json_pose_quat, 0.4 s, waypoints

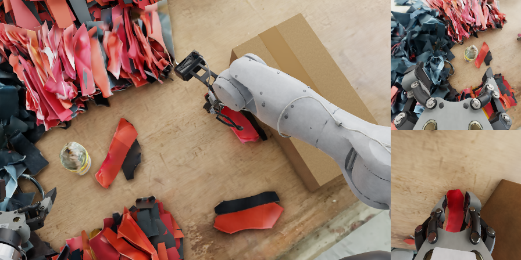R 566 -108 16, 23 12 -97, 44 -90 -1, 40. L 459 345 213, 78 -22 -59, -27 -96 -1, 121. Camera 233 65 1119, 24 -9 -97, -34 -94 0
{"right": {"position": [0.566, -0.108, 0.016], "rotation": [0.032, -0.966, -0.221, -0.126], "gripper": 0.040}, "left": {"position": [0.459, 0.345, 0.213], "rotation": [0.059, 0.883, -0.123, 0.448], "gripper": 0.121}}

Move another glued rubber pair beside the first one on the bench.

{"right": {"position": [0.564, -0.106, 0.016], "rotation": [0.032, -0.966, -0.222, -0.126], "gripper": 0.054}}
